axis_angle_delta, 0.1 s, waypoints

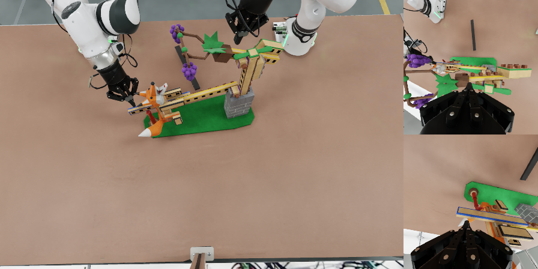R 435 -241 232, 38 27 -88, -49 87 5, 0. L 360 135 475, 7 -24 -97, -24 94 -25, 1. Camera 867 30 1046, -34 -1 -94, 2 100 -2

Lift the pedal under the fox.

right position: 0.6 0.0 -1.3; rotation: 0.35 0.26 0.90 0.4; gripper: 0.0
left position: 0.0 0.0 0.0; rotation: 0.70 -0.71 -0.04 0.3; gripper: 0.0
